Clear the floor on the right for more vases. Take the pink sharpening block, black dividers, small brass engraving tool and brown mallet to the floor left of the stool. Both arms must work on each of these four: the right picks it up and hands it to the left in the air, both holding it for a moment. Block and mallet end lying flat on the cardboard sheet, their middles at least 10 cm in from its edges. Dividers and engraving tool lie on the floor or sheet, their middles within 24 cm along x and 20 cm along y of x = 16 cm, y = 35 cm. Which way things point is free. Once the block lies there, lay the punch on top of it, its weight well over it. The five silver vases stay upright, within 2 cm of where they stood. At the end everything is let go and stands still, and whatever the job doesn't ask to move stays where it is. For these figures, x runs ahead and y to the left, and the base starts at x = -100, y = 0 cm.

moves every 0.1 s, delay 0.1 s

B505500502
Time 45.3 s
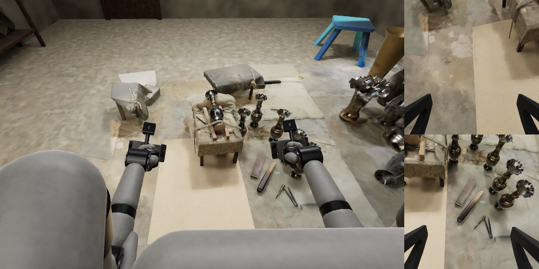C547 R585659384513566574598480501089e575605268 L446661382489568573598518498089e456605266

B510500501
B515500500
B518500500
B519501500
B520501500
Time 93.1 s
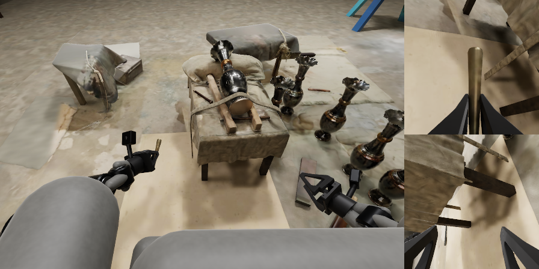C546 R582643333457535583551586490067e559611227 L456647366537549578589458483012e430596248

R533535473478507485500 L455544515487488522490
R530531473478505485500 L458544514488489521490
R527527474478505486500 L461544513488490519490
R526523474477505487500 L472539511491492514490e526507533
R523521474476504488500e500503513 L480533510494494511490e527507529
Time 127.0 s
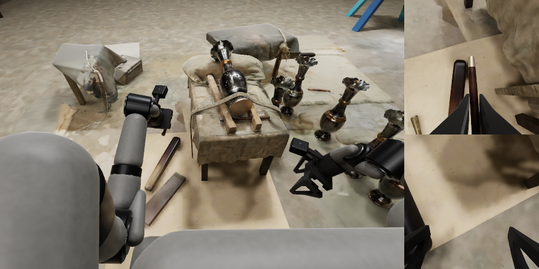C546 R568635329452587512545512588083e617574242 L468631388526576559595490470010e456599279

L496540443499513504491
L497540444499512504491
L498540444500512503491
L495542445500511503491
L491543449499510503491
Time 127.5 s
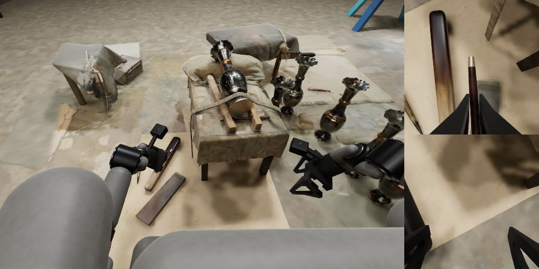C546 R568635329452587512545512588083e617574242 L466651360533578553587496451010e444604252

L490542453499509503491
L490536464500508503491
L490534472499506503491e491494482
L492527484500504502491
L495519494
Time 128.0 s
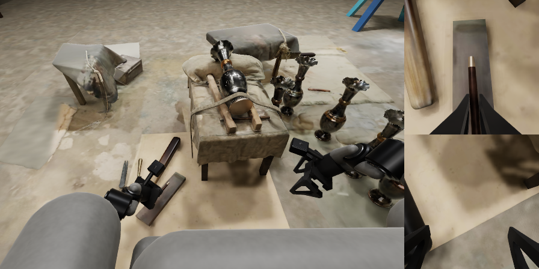C546 R568635329452587512545512588083e617574242 L461671340536581546580498440010e439603236

L499508501
L501500504
L503497505
L503497505
L502497505
L503497504
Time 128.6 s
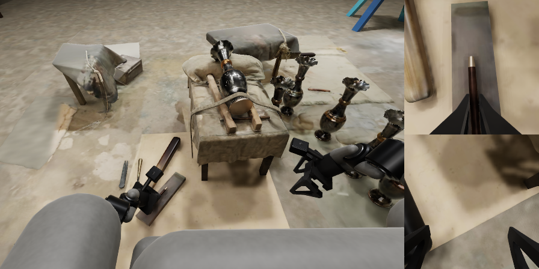C546 R568635329452587512545512588083e617574242 L460675339536581546579499439010e439603235

L502498503
L501499502
L501499502
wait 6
L500503500
L500505501
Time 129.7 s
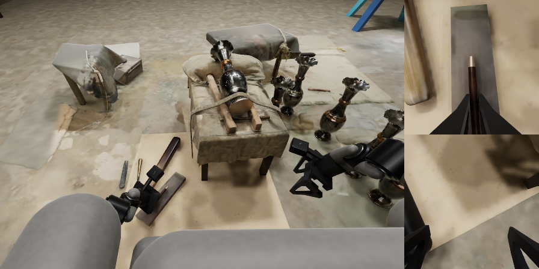C546 R568635329452587512545512588083e617574242 L460675339537581547579499439010e439603235

L500507500
L499509499
L499508499
L499508499
L499507500
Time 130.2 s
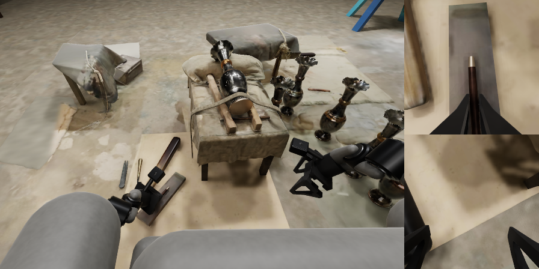C546 R568635329452587512545512588083e617574242 L461677340537580547579499439010e440603236

L499508499
L499508499
L500500500
L500500500500500500491
hold
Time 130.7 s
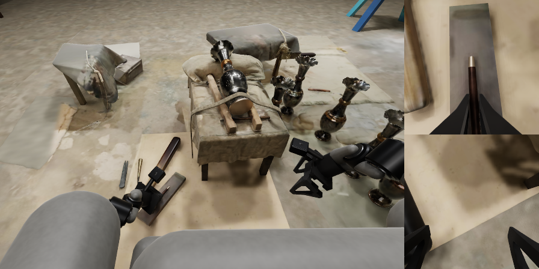C546 R568635329452587512545512588083e617574242 L461677341537580547579500439010e440603237

L499502499
L498502498499500500519
L498502498499500500519
L499502498500500500516
L499502498
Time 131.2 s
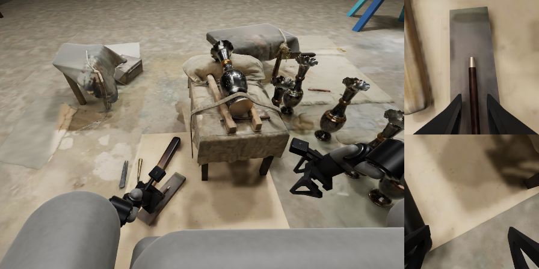C546 R568635329452587512545512588083e617574242 L462677341537579548579500439027e440603237

hold
hold
hold
L499490498499500500509
L498478497499500500509
L496460497500500500521
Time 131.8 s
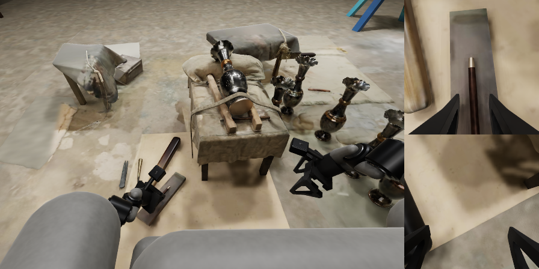C546 R568635329452587512545512588083e617574242 L461674341537580548579501438033e439603236

L496451494500500500517
L497452493500500500522
L498458493499500500514
L500470493499500499514
L500477495499501499507
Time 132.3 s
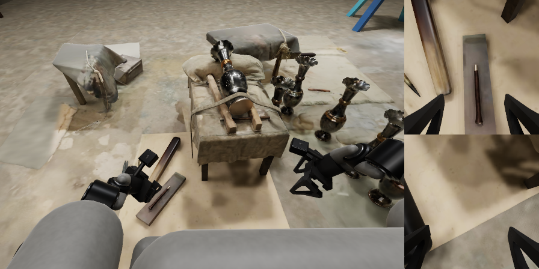C546 R568635329452587512545512588083e617574242 L459651340536579549579502439064e434599231

L500491495e494496499
L500498498
hold
hold
hold
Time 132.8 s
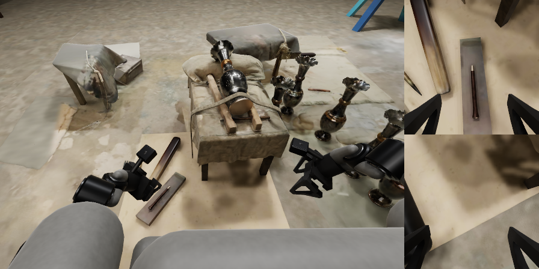C546 R568635329452587512545512588083e617574242 L459647338538579547578500438069e432598231

hold
hold
hold
hold
hold
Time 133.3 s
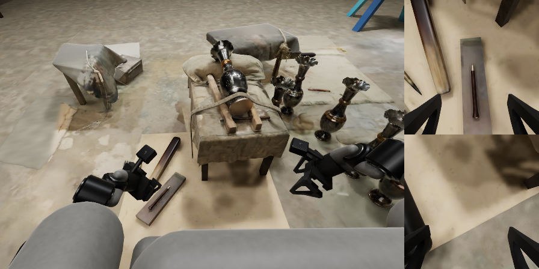C546 R568635329452587512545512588083e617574242 L459647338538580547578500438069e432598231

hold
hold
hold
hold
hold
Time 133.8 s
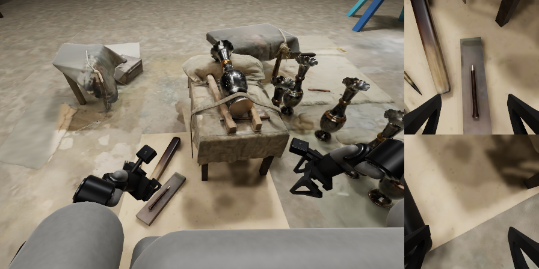C546 R568635329452587512545512588083e617574242 L459647338538580547578500438069e432598231

done
